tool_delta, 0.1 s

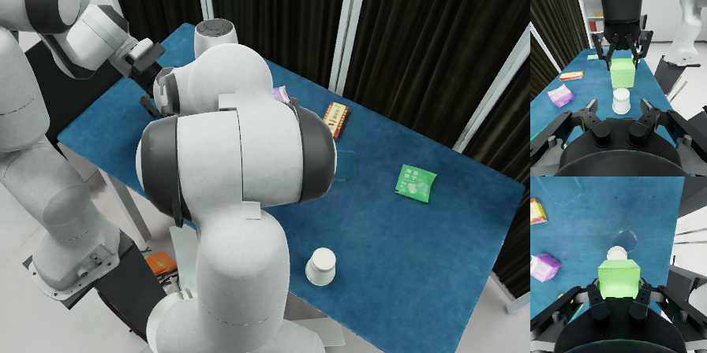R -100 912 679, -2 100 -2, -55 -2 -84, 61. L -204 917 761, 72 51 -47, -56 1 -83, 85. Camera 1062, 0 85 52, 100 0 0

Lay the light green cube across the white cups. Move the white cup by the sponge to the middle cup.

R492493506502500502489 L505506495499502499499
